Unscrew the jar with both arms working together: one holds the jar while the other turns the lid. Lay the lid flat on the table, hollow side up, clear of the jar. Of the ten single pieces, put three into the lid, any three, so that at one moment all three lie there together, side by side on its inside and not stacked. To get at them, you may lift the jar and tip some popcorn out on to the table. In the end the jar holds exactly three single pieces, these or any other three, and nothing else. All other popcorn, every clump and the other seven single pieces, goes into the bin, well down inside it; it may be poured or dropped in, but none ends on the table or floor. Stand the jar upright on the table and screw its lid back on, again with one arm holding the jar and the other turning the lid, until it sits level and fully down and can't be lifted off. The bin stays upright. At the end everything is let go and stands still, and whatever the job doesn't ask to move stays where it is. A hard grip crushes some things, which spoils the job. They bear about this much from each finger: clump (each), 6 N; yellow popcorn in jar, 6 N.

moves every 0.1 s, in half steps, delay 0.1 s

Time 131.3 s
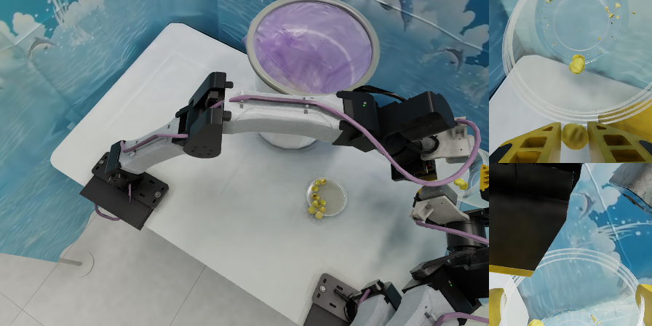C566 R602634305517505598542409497093 L596643311580560489487499401018

R483498503501492502500 L533458485499502475500
R483500503501492502500 L532458483499502475500
R485500502501492502500 L533456485499502475500
R485500502501492502500 L531456486499502475500
R485500502501492502500 L531458486497502476500
R485500502501492502500 L531458486497502476500
R485500502501492502500 L531458486497502476500
R485500502501492502500 L500500500500500500500
R485500502501492502500
R485498502501492502500
R488496503502492499500 L503496498
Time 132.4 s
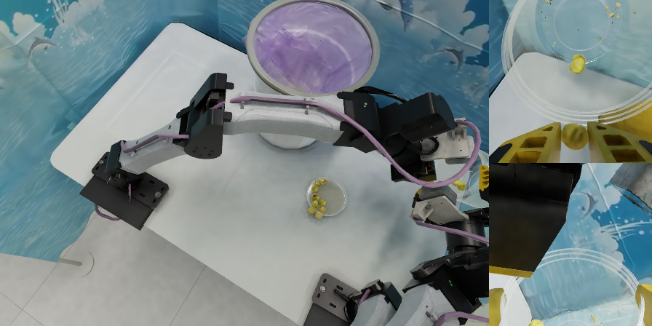C566 R602635305517506598543410498093 L595643311579561489487499401018

R488494503503494498500 L504494500
R489492502503494498500 L506492499
R489492502503494498500 L506492499
R489490502503494498500 L507490500
R489490502503494498500 L509490499
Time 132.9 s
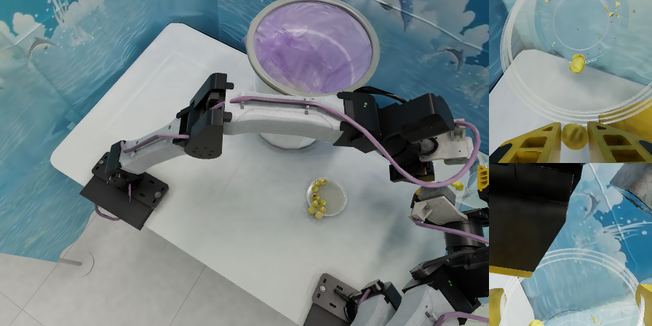C566 R602635305516506599544410499093 L595644310578561489487499401018

R489490502503494498500 L509490499
R492490502503494498500 L488490500499500494500
R492492502 L470492501500500493500
R492492502 L463478501500500488500
R503490501 L467462499499502482500
R517492497501512495500 L486438497498502473500
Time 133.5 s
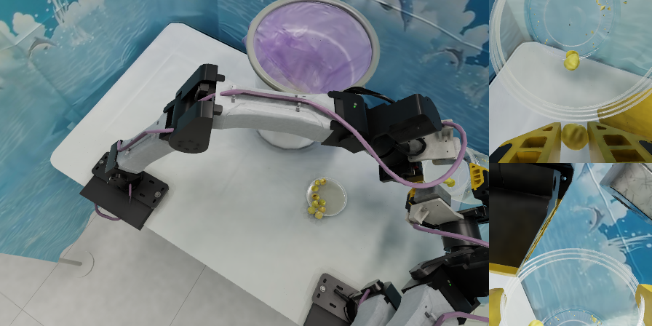C566 R596633306504503600543410501093 L588648311576564491488499401018

R536506495497522499500 L499396494498502462500
R546514496496526500500 L521356488497504455500
R551518495495528503500 L522352489496504458500
R548518495493528504500 L532348488497504460500
R541514494494526501500 L527358486496504463500
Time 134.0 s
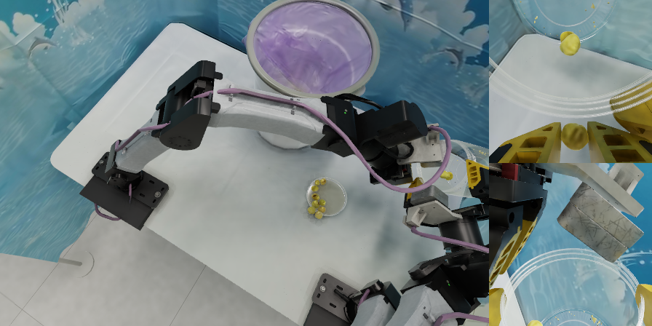C566 R595632307502502600542409501093 L588647312579561491489500401018

R535510496496522500500 L522374487497504467500
R526514496495516503500 L513400487497504472500
R521516497496514505500 L513406487496504474500
R515508498498510501500 L509416488497504476500
R508504498500506500500 L507418489497504479500
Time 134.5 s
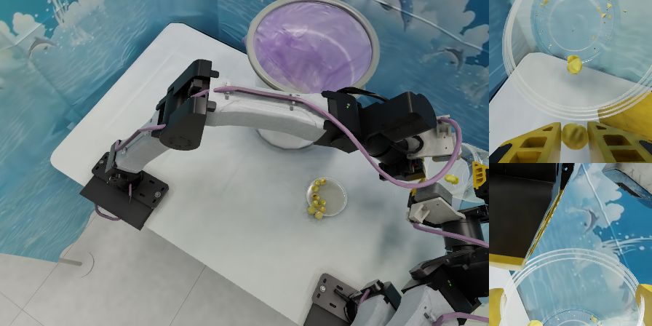C566 R599633306510504599543410499093 L590641311583556491489501401018

R503500498 L506428490498504480500
L500436493498504485500
L498450497498502489500
L497468499499502494500
L498492501
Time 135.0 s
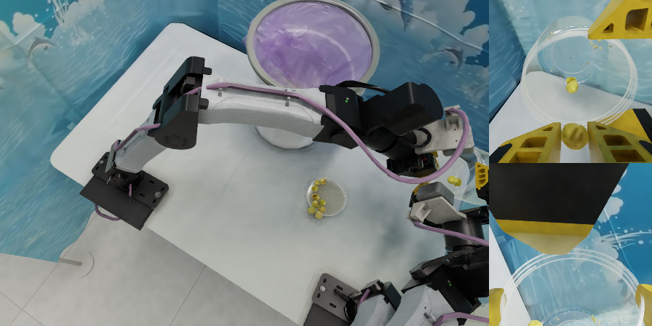C566 R599634306512504599543410499093 L591630310587547489487501401018

L498512501
L499520503
L499520503
L499520503
L499520503
L499518503
L499518503
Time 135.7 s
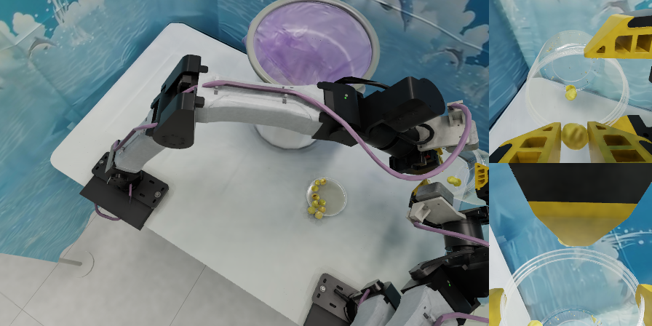C566 R599634306512504599542409498093 L591629310588547488486500401018

L499518503
L500518500
L500516500
L500514500
L501514502
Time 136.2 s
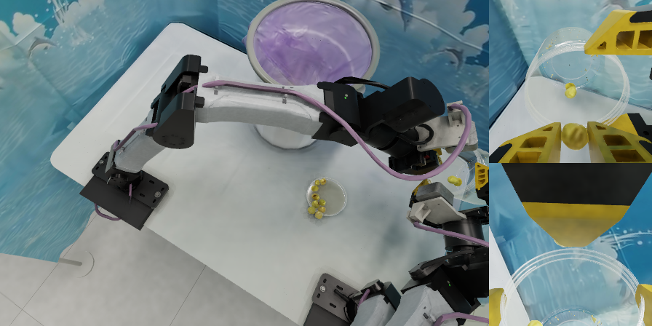C566 R599633306512504599542409498093 L591630310587547488486500401018

L501512502
L502512499
L502510499
L514526496500498504500
L523536496501498506500
L529538494501498506500
L520520495
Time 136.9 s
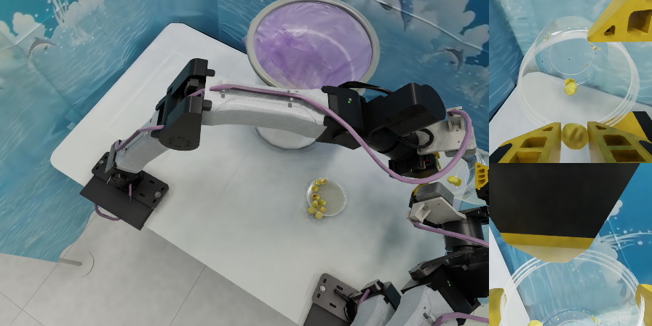C566 R599633306512504599542409498093 L594636309585551488486500401018

L518500494
L518486494
L522480494
L520490495
L518498494
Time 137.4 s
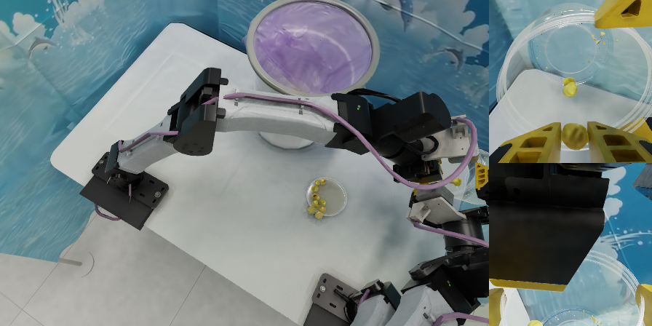C566 R599633306512504599542409498093 L597638309585551488486500401018

L516502495500498500500
L518500494
L513494495
L507490496
L501492497
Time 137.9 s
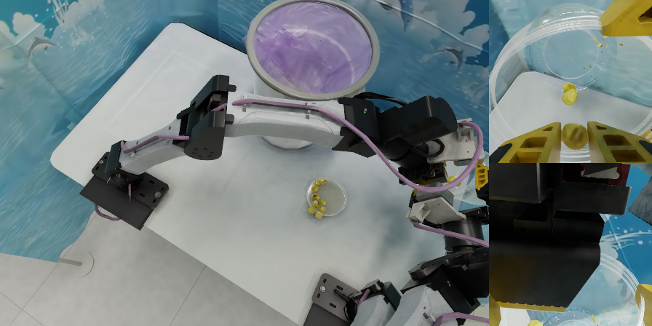C566 R599633306512504599542409498093 L599640308585552488486500401018

L501492497
L502492499
L502492499
L501492497
L502490499
L502492499
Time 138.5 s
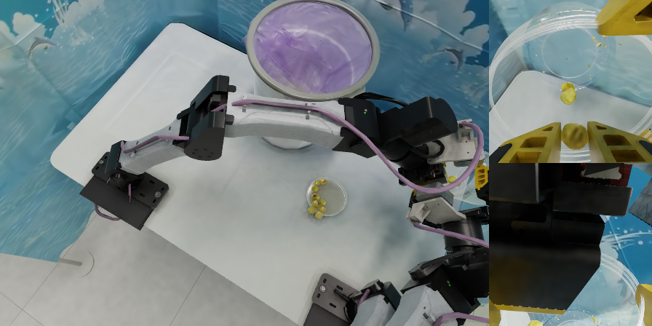C566 R599633306512504599542409498093 L599640308584552488486499401018

L503492501
hold
hold
hold
hold
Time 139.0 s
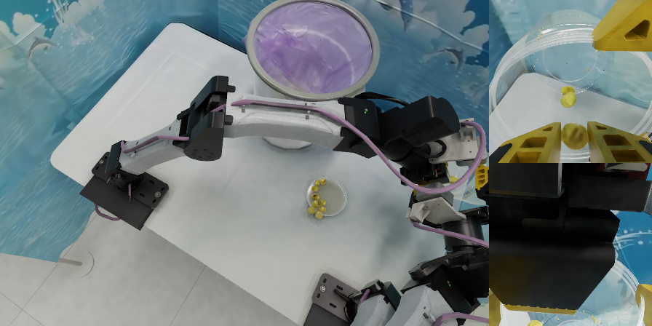C566 R599633306512504599542409498093 L599639308585551488487500401018

hold
hold
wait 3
L500498500500500500519
L500498500500500500519
L500500500500500500512
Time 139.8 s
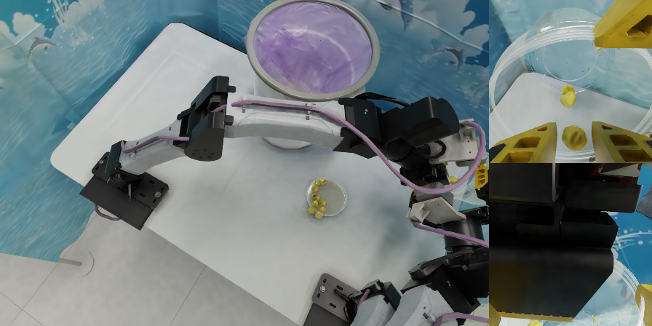C566 R599634306512504599542409498093 L600639307585551488486500401036

L500504504
L499504505
L499504503
L494496501
L489488502
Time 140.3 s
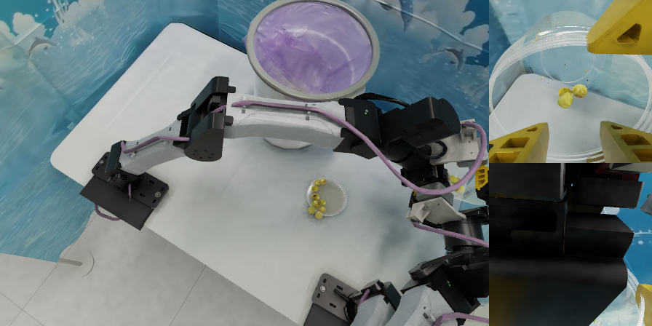C566 R599634306512504599542409498093 L600639307585551488486500401036

L483480503
L476474503
L467470503
L463464504
L455446506
L449432507
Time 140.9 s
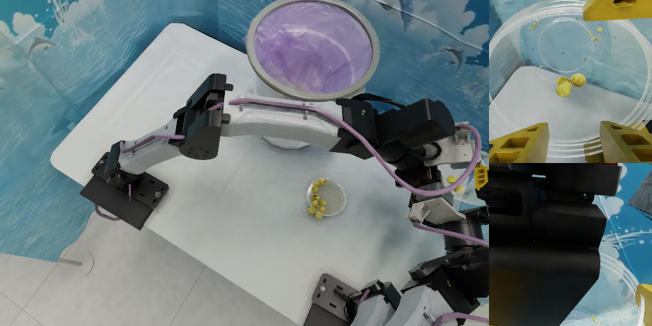C566 R599634306512504599543410499093 L596641307583555488486499401036

L430424507499500491500
L416416508500498488500
L414412507500498484500
L415410506500498481500
L416418503499496479500
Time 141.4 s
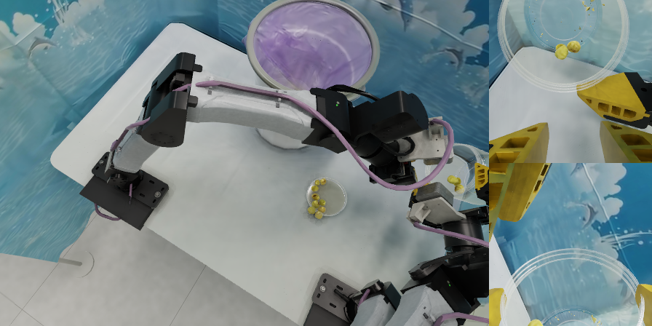C566 R599633306512504599542409498093 L580637308581558489487499401036

L412430501500496481500
L438440502499496482500
L439442499499496482500
L432444496499498482500
L411450495499498487500
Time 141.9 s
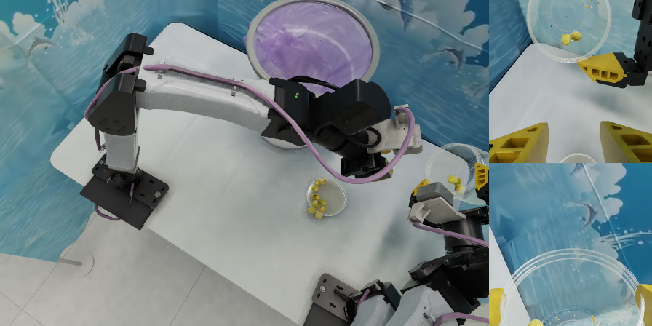C566 R599633306512504599542409498093 L566633310583555492490500401036

L431444494498498485500
R478502502496494505500 L432440496499498482500
R455502503491486512500 L428448496498496485500
R437506503488480519500 L410462498498496489500
R448504503490484518500 L432460499498498489500
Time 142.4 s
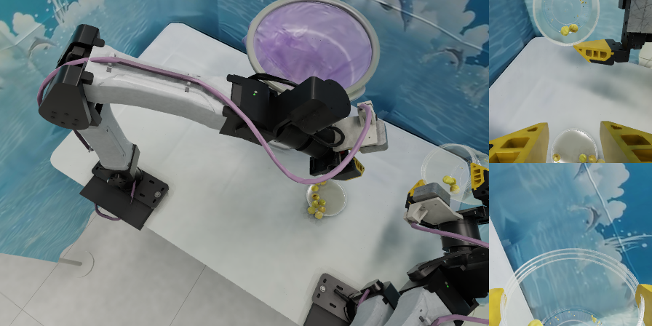C566 R594632306508505600544410501093 L551629309584553493491501400036

R448512503486484523500 L428460501498498489500
R445520505481482527500 L420470503499496491500
R432514503482478529500 L403480504499496494500
R450510502486486523500 L425478503499496494500
R451512499485486525500 L427476511500496493500
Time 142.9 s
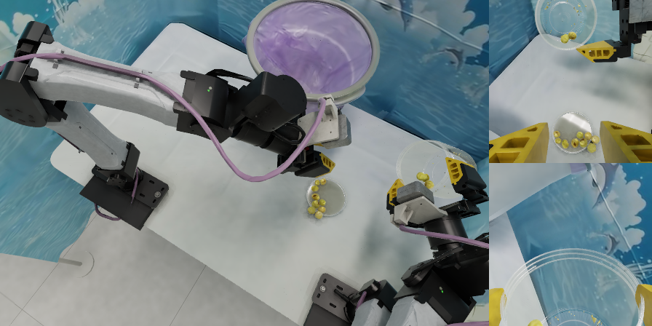C566 R583632307493510599551415513093 L537624310587550494493501400036

R447514501483486526500 L422484518500494496500
R436510501481482527500 L404496522501494497500
R453506500484488521500 L425492519
R455508499484490521500 L428490524500494496500
R451508499483488522500 L427498534500494496500
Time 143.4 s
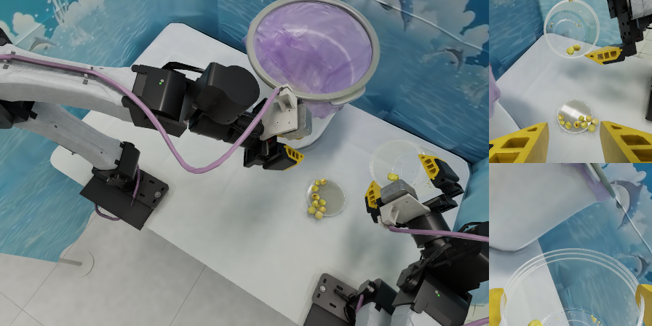C566 R572633307480516597559423525093 L525620312589546496495501400036

R434506499482484525500 L412508548499492498500
R455502499486490520500 L431502536499494498500
R458502499486492520500 L434498534501496497500
R454504502484490521500 L435506536501498497500
R438502502484484524500 L423516550500498500500
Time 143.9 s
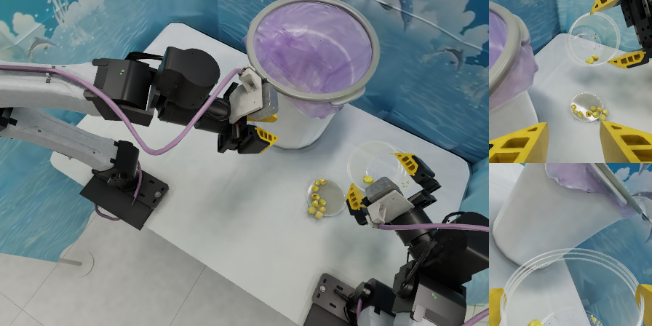C566 R560635307466520592563432538093 L512620321590544503503501400036

R457498502487490517500 L439510534
R461500505485492518500 L443508529501504497500
R456502508484492521500 L443514529502504499500
R440502508483486522500 L432520545500502500500
R457498507489492516500 L446514527
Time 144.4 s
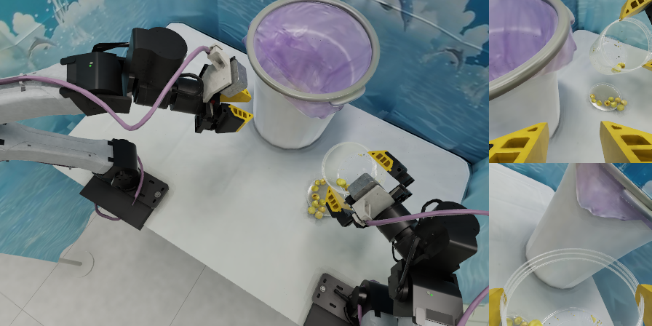C566 R548636307451524584564444553093 L501621334590543511512501401036

R462496514491494517500 L448510522501508497500
R453494519492492518500 L447512520500510496500
R436498522492486521500 L436518538500506496500
R453500519491490517500 L452514517501510497500
R455502522494492517500 L455510506500516496500
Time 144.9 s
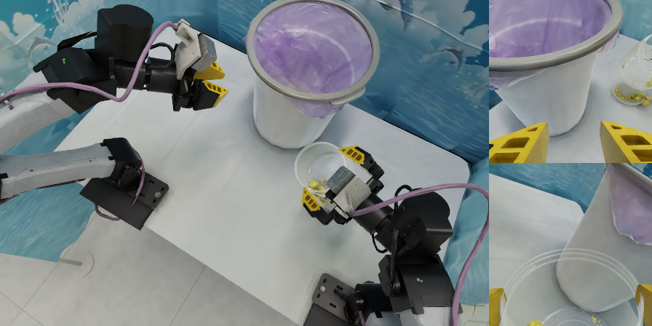C566 R536637309439525575562456565093 L489620347589540520522501402036

R445504526493492520500 L455508506501516495500
R428510527492486521500 L440508529500510493500
R448512522494490517500 L458504508500514493500
R451508527497492518500 L484502481500520493500
R443506529498490520500 L504492463503524493500
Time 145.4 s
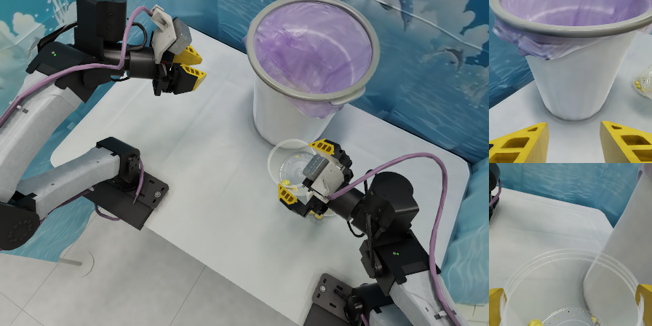C566 R525641313431525568560468573093 L480623355589541522524499403036

R423506534497484523500 L506488466505520492500
R442504528497490518500 L503488473505514492500
R444494531501490521500 L503488477503512493500
R438476532507490524500 L500490481504508495500
R421484540504484526500 L502494487502504496500
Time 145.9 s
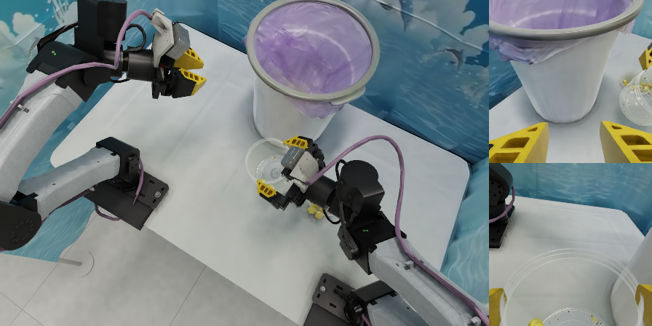C566 R513647318423523559556480581093 L481622352591538515517500401036

R440482531503488521500 L499498494
R438474532506488522500 L499500498
R431472532505484525500
R415488537502480527500 L501504502
R435492524501484521500 L501504502
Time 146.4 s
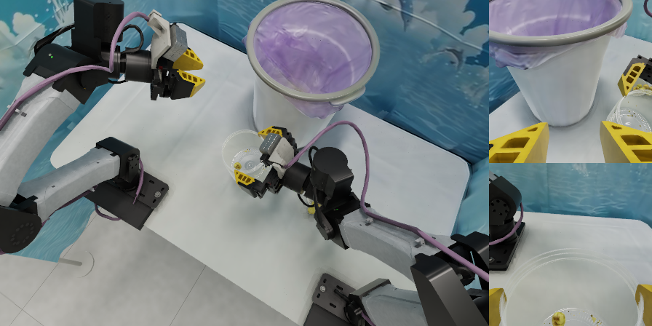C566 R499651325416518551550490586093 L481621351592537515515502401036

R436492522501484521500 L499504503
R431486525502482522500 L499504503
R415496534498480524500 L499504503
R436502522497484518500 L499504503
R441504521498488515500 L499504503
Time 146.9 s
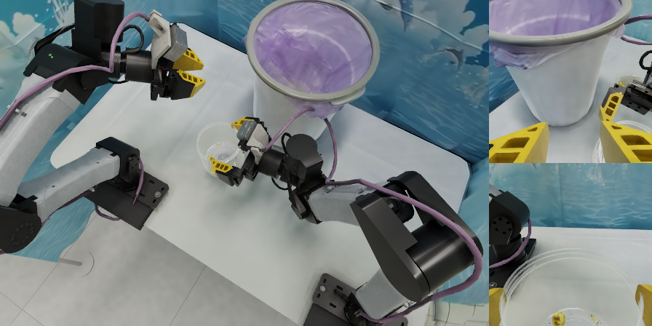C566 R486654331410510542542498591093 L481621351592537515515501401036

R437500528501490513500 L499502503
R423508539500490512500
R440512529500494507500
R452526521
R461532521
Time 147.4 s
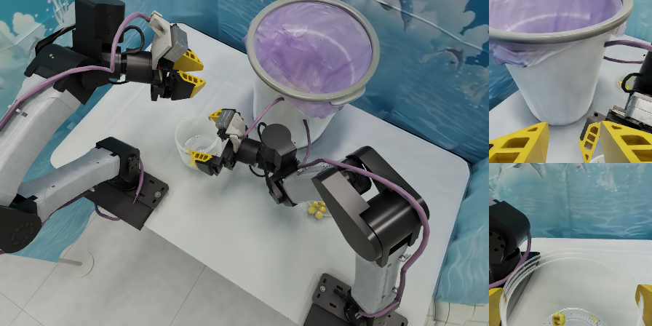C566 R475655336407505537537501593093 L481622351592537515516500401036

R460536526
R467534522
R480532514
R491528508
R493530504
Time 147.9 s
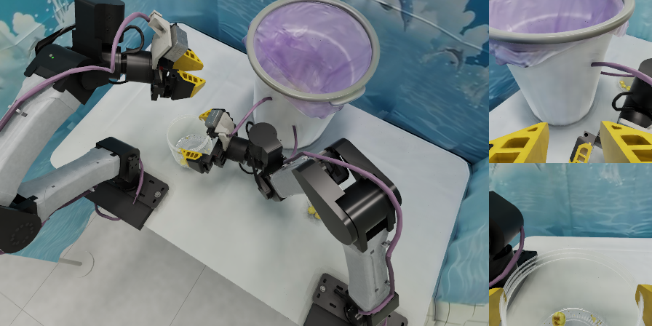C566 R470661340407505536536501593093 L481622351592537515516501401036

R495526503
R495524503
R495520503
R495524503
R495524503
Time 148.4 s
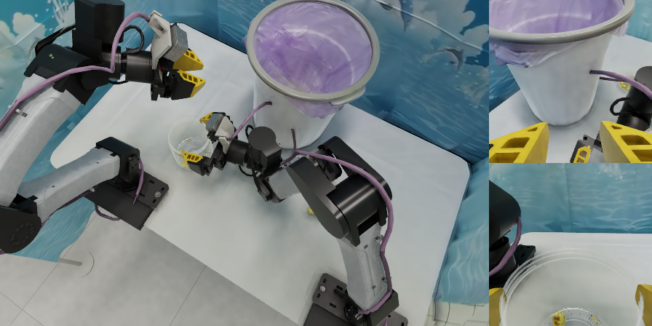C566 R470664340407505536536501593093 L481622351592537515516501401036

R495520503
R495514503
R495510503
R495510503
R497512502
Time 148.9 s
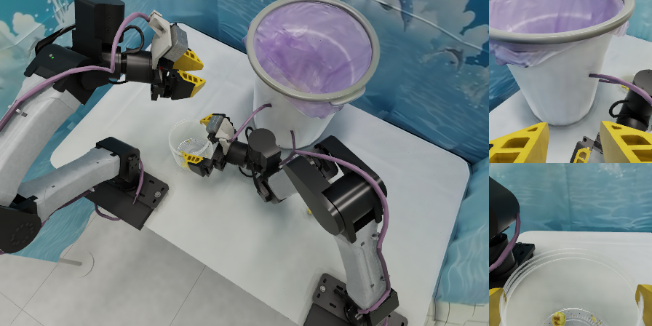C566 R469665340407504536536501593093 L481622351592537515516501401036

R496510500
R497510499
R499510498
R500510500
R502510499
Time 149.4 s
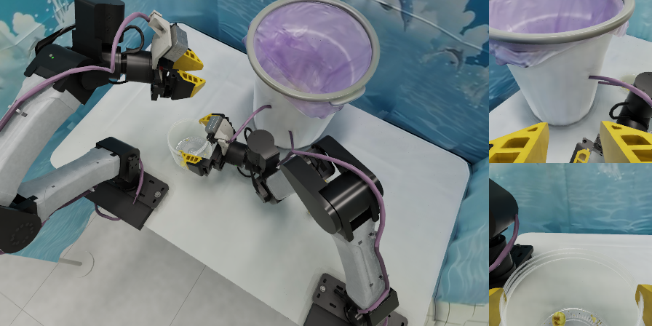C566 R469665340407503537537500593093 L481622351592537515516501401036

R500510500
R502510499
R502510499
R502510499
R502508499
R502510499
R502510499496500498514
R502508499
R502508499
R502506499
R502506499
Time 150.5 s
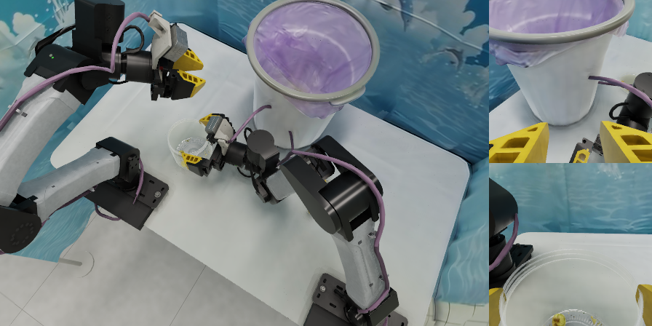C566 R469666340407503537537500593094 L481622351592537515516501401036

R509498492
R520492486495500496500
R529484478495500496500
R534478475496498493500
R540464469497498495500
R548448467500498496500
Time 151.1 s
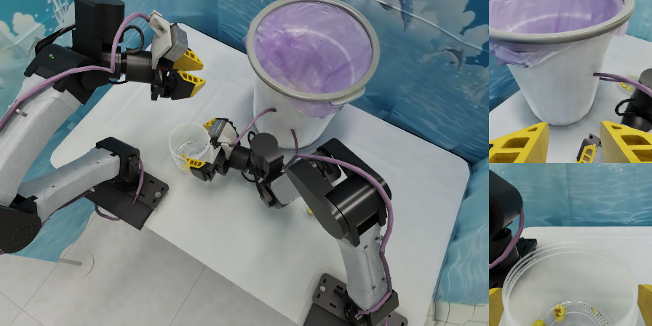C566 R473667336408509537538503593094 L481622351592537515516501401036

R551436453505494488500
R548418444511488484500
R541416443515486482500
R537430434515482475500
R538454426511480463500
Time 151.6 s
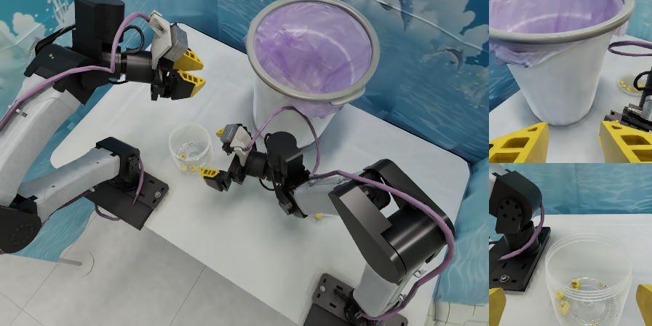C566 R482657326408520534535502594094 L481622351592537515516501401036

R532474437507482468500
R534478431507482465500
R536484423504480460500
R531484435506482466500
R538472438508480467500
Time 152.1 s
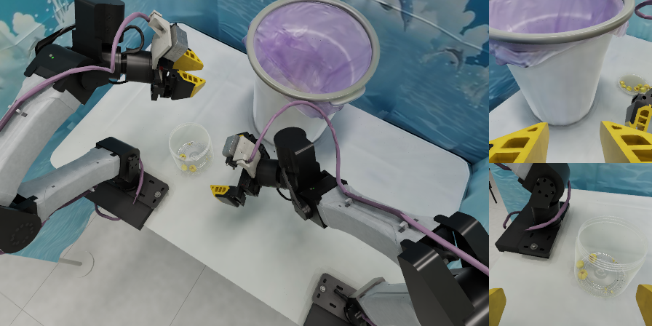C566 R489654314412542525525496597094 L481622351592537515516501401036

R543470439510478462500
R559470442509476457500
R572468445512474453500
R587484458509474453500
R597500468508474451500
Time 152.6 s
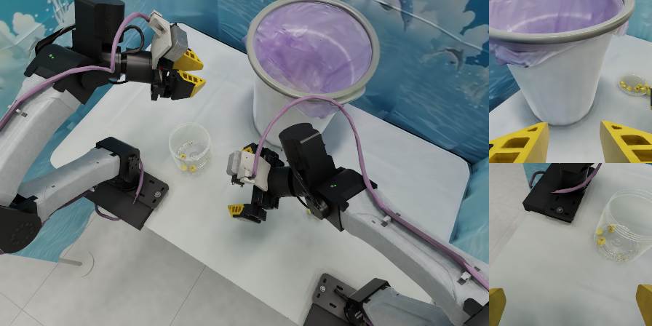C566 R499652304424563514511491599094 L481622351592537515516501401036

R579502476506480464500
R577500477507478465500
R580498482507476465500
R569490491510478473500
R573492494510476471500
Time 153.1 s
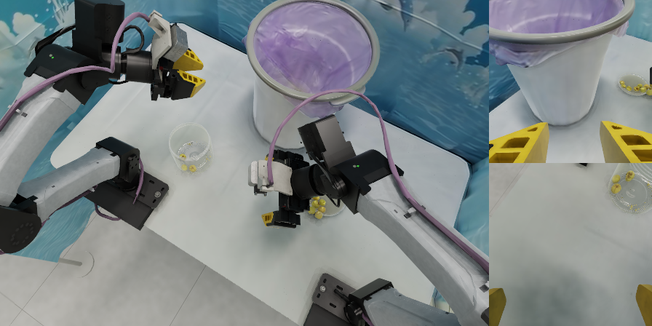C566 R515654302441580507500492600094 L481622351592537515516501401036

R580498490507474465500
R568496492508478470500
R573496494508478470500
R581498491507476465500
R571496498509480472500
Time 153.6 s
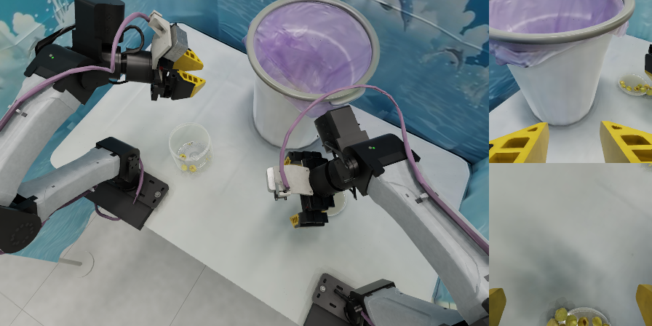C566 R528657301458591501488493599094 L481622351592537515516501401036

R575498497507478468500
R581500496507476465500
R572496499506478471500
R571508502506478471500
R572522504505478469500
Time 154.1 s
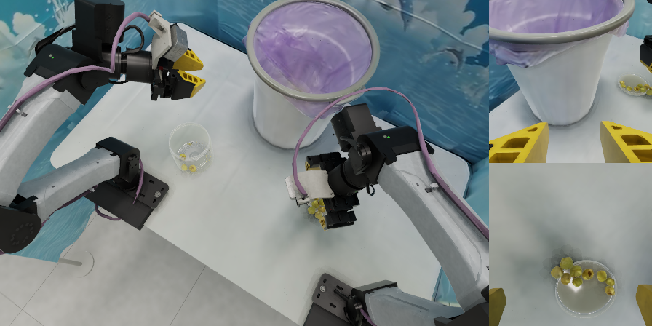C566 R542660300477597498478497597094 L481622351592537515516501401036

R574530507505480469500
R564538506505482474500
R549538508507484480500
R537534511507486484500
R530526515507488489500
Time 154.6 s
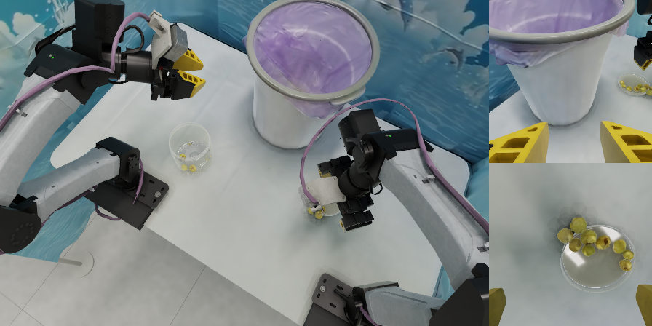C566 R553667301493600496470502595094 L481622351592537515516501401036

R524520516508490493500
R520514514509492495500
R515512510507492496500
R514510508507492496500
R514512508504494495500
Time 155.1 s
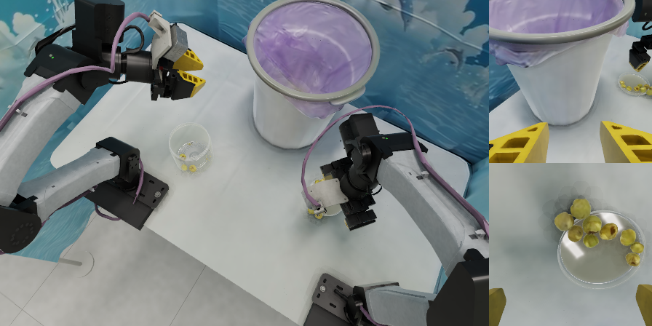C566 R556671302498600497467502594094 L481622351592537515516501401036

R516512507504494495500
R512508505505494497500
R509502504504494500500
R505498504505496501500
R503496505505496501500
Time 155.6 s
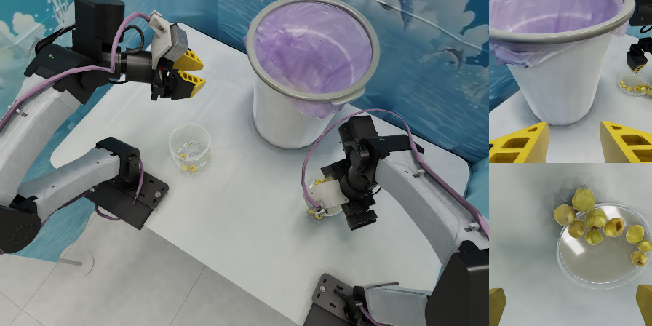C566 R558674303501600497466503594094 L481622351592537515516501401036

R502496503
R503496501
R503494501
R500494500
R498492501
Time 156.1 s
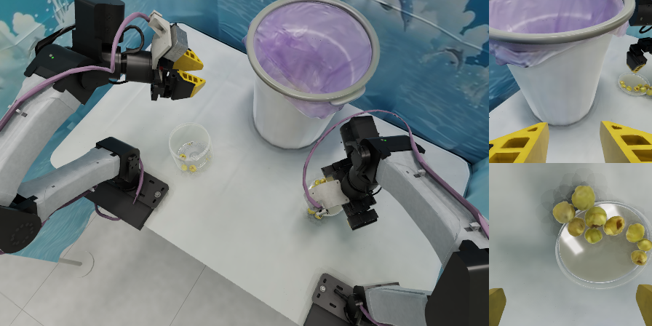C566 R558674303501600498465503594094 L481622351592537515516501401036

R498494501
hold
hold
hold
hold
R500508496498500501460
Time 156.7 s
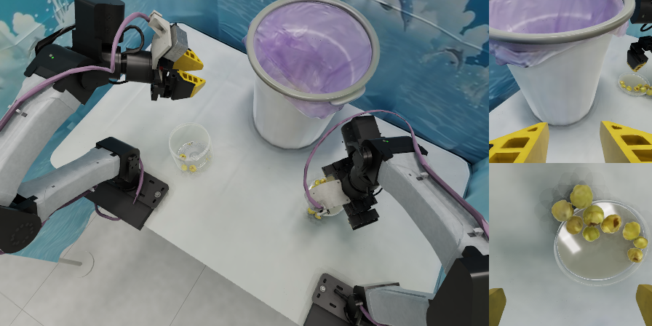C566 R558673303500600499465501594094 L481622351592537515516501401036

R502516492498500501460
R503522489500500500460
R504522491500500500463
R502520496503500501472
R503520498503500501490
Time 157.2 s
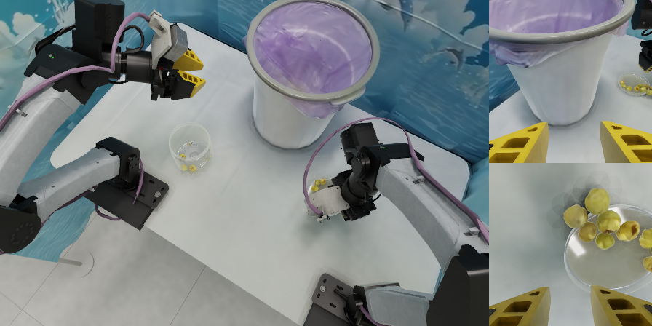C566 R559677300501600497464503593019 L481622351592537515516501401036

R503520498
R505522497
R503528501
R502532503
R500526507
